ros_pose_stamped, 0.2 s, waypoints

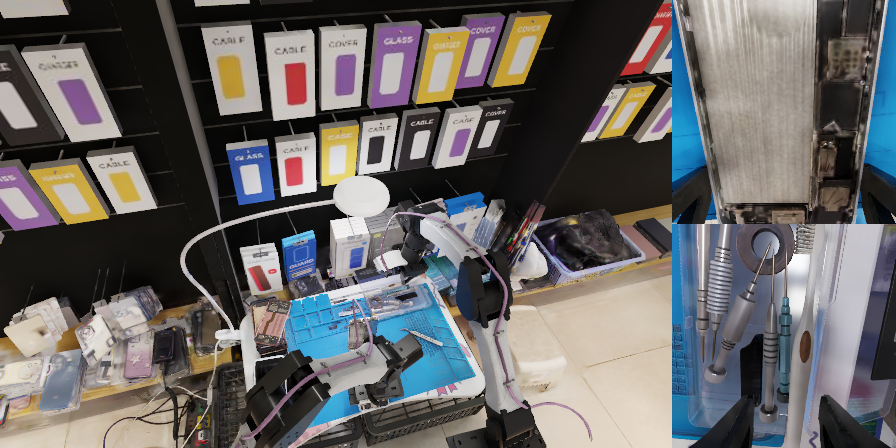R 446 -221 79, -4 17 -98, 99 15 -1, 33. L 170 -58 15, 9 1 -100, -5 -100 -2, 76. Camera -139 99 1000, 66 -14 -74, -21 -98 0
right_pose: {position: {x: 0.4461, y: -0.2213, z: 0.0794}, orientation: {x: -0.650, y: -0.755, z: -0.052, w: 0.070}}
right_gripper: {position: 0.0325}
left_pose: {position: {x: 0.1702, y: -0.0581, z: 0.0152}, orientation: {x: -0.999, y: 0.027, z: -0.044, w: 0.008}}
left_gripper: {position: 0.0764}

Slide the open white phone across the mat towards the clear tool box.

right_gripper: {position: 0.0317}
left_pose: {position: {x: 0.1839, y: -0.0659, z: 0.0179}, orientation: {x: -0.998, y: 0.031, z: -0.049, w: 0.006}}
left_gripper: {position: 0.0703}
